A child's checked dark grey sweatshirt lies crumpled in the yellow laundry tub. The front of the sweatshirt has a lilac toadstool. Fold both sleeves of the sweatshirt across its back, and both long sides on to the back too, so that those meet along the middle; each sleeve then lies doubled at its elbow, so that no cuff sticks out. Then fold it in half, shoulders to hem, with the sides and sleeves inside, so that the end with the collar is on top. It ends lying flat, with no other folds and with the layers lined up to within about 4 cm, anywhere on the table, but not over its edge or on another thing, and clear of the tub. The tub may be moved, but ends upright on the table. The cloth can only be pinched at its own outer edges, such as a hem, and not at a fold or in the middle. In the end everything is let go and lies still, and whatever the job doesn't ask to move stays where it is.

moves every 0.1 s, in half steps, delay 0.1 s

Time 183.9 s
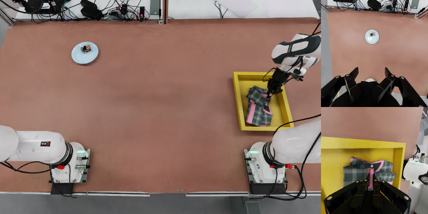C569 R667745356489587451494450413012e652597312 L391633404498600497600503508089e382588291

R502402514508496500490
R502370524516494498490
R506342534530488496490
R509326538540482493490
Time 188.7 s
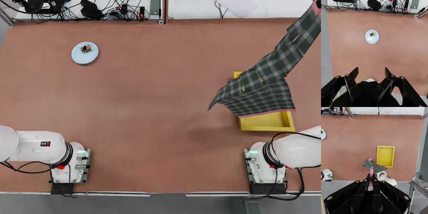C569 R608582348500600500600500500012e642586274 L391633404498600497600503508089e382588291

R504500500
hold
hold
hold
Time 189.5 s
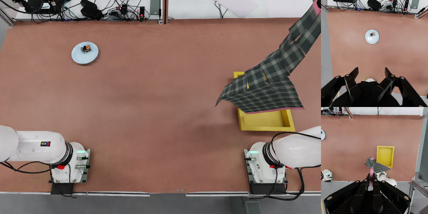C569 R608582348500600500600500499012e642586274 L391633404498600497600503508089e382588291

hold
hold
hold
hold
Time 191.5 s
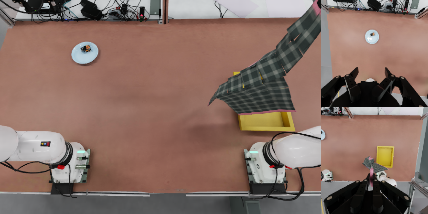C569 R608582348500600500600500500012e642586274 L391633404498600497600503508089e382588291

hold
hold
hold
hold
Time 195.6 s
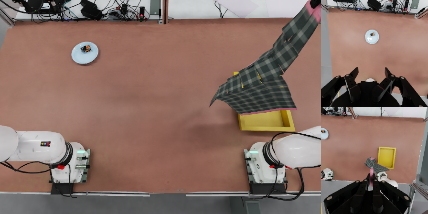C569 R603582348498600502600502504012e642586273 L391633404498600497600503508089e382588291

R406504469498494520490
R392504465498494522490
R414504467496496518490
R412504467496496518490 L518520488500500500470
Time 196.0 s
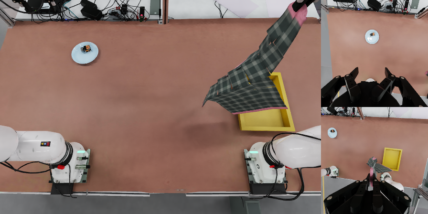C569 R591583346492600503599508509012e642587271 L391633404498600497600503508089e382588290

R408502467496494520490 L534542474500500500470
R396502465496494522490 L551560461502500500471
R416502467494496518490 L545552461502500500489
R414502465494496518490 L547552451
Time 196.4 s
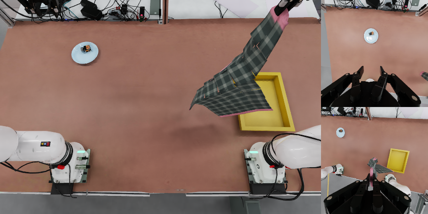C569 R580584344485599504598515514012e641587270 L394639403497600496600503507059e383587289

R407500463494494518490 L549550445
R395498461494492520490 L555558441504498496500
R414498465494496518490 L545546447504498496500
R412498465494496518490 L545548447506498496500
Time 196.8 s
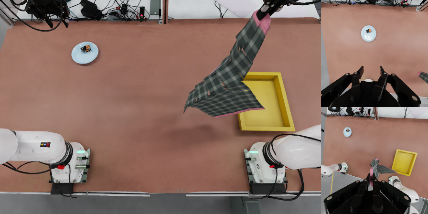C569 R568585341479598504596520519012e641587269 L401647398496600495600504506059e383587284

R408498465494494520490 L547552445506498496500
R397498463494492522490 L555558441506498496500
R418496465494496518490 L543546449
R415496463494496518490 L545548447
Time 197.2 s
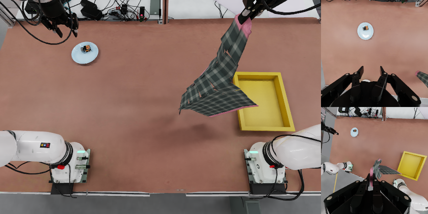C569 R557586339472596504594526524012e640587269 L408655393497600496600503505059e384587279

R409494463494496518490 L547550447
R397494461494494520490 L555556445
R416494465492496516490 L543544453
R412496465492494518490 L545546451
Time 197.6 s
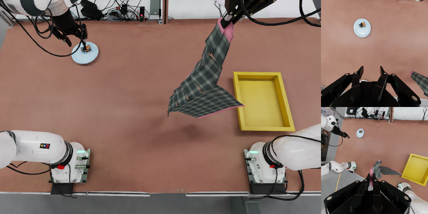C569 R545586337466594505591531528012e640587268 L415664387497600496600503505059e384587275

R406494467492494520490 L545548449504498496500
R394494465492492522490 L553556445504498496500
R412494469492494516490 L541542453504498496500
R410494467490494516490 L543544451506498496500
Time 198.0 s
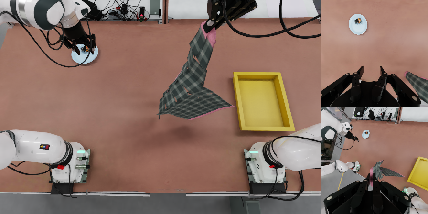C569 R535587334460592506587536533012e639587267 L422672382497600496600503504059e385587273

R402492469490494518490 L545546449506498496500
R388490468490492520490 L551554445506498496500
R406490471488494518490 L541540451
R414494471488492518490 L541542451
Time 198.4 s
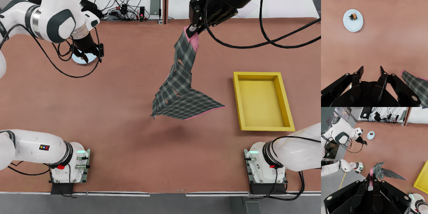C569 R523588331455589507584540538012e638587268 L429680377498600497600502504059e385587271

R422494473488492518490 L543544451
R420496471490492518490 L549552447504498496500
R434494471490492516490 L539540455
R468504474488494512490 L541544455
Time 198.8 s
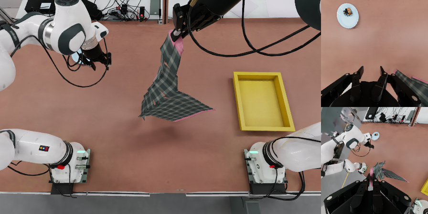C569 R514589330450586506580544540012e637587269 L435688372498600497600502503059e386587270

R500512480486496510490 L543546455
R526520486488496508490 L551554451504498496500
R530512486490498508490 L543544459
R546514483492500508490 L545548459
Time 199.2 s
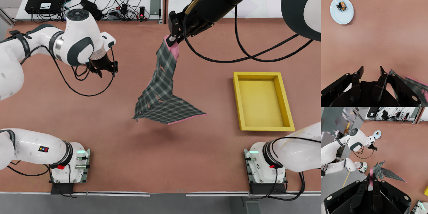C569 R514593329449586503579546541012e638587267 L441696366498600498600502502059e386587269

R554516479492500508490 L549552459
R562522479492500508490 L557562457
R548514481492500508490 L548552463
R550516481492500508490 L552554463
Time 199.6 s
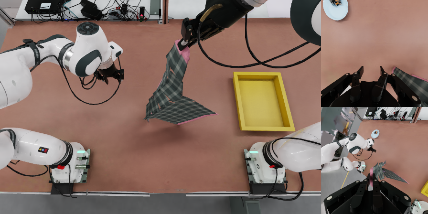C569 R522598330449586504579545541012e643587261 L448703360498600500600502502059e387587270

R550520479492498510490 L557554461500498496500
R556526481490498510490 L565558455
R542516481490498510490 L554546463
R544520479490502508490 L555546461
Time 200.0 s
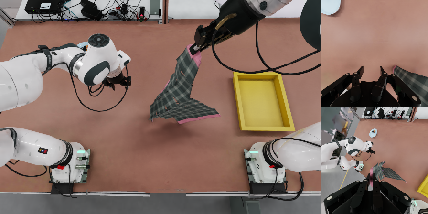C569 R531603330450586504579545541012e648589254 L455710355499600500600501502059e389587273

R544524479490504508490 L559544461
R550532479488506506490 L567550455500500498500
R536520480488504508490 L554540463
R538522479488506508490 L556540463
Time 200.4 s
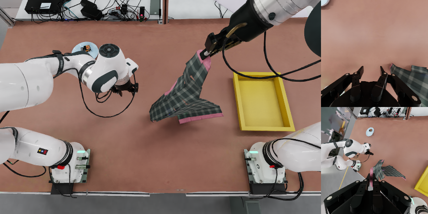C569 R539610331451587504581544539012e652591249 L463717349500600500600500502059e392587278

R540524481488506506490 L560538465
R548532483488506506490 L569540461
R534520484490504506490 L560530471
R538522485490506506490 L568530469
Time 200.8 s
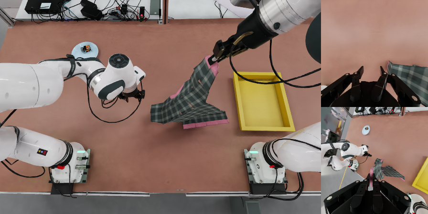C569 R547617331453588503583543535012e655593244 L471722343500600500600500501059e395588283

R540524487490508506490 L572528469
R548532489490508506490 L584532463500502498500
R538520489492506506490 L570526469
R540522489492506506490 L574528467
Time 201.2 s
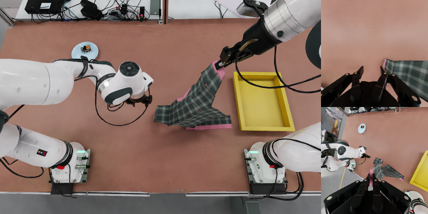C569 R554625331455589502585542531012e657595240 L479726338500600500600500501059e398589289

R542524489492508504490 L576528465
R546528491492508504490 L582530463
R538520491492508504490 L572524467
R534516492494506504490 L568524469
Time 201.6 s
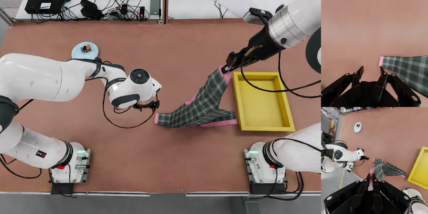C569 R561632332456590501587542526012e659597236 L488730333500600500600500500059e402591296

R528510492494506504490 L558520477
R526506492496506504490 L552518481
R522502494496504504490 L546516485
R518498494498504504490 L540514489
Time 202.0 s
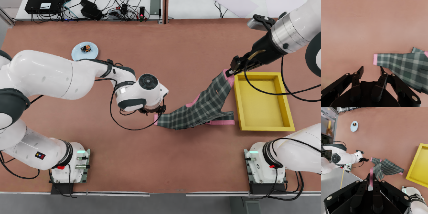C569 R566637332457590501588542523012e660599234 L496733328500600499600500500059e406594301

R514494494 L534512494502500500500
R512492494 L530510496
R512490494498502504490 L526510498
R512488496 L526508498
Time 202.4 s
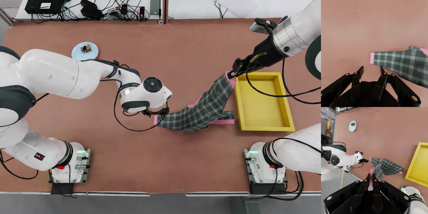C569 R569640331457590501588542522012e661600232 L499735326500600499600500499059e408596303

R512488496498504502490 L526508498
R508484496 L522506500
R504482496 L516506502
R500478494 L512504504
